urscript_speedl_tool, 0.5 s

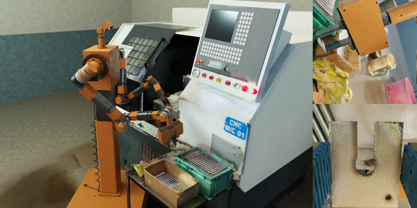R 100 851 1567, 10 95 30, -85 24 -47, 38. L 65 658 1828, 23 21 -95, -44 -85 -29, 67. Camera 1004, 0 34 94, 100 0 0

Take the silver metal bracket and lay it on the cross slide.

speedl(in_tool([-0.202, -0.073, -0.122, 0.67, -1.11, 0.03]), a=5) # right
rq_move(255) # right
speedl(in_tool([-0.050, 0.024, 0.066, -0.18, -0.21, 0.23]), a=5) # left
rq_move(58) # left
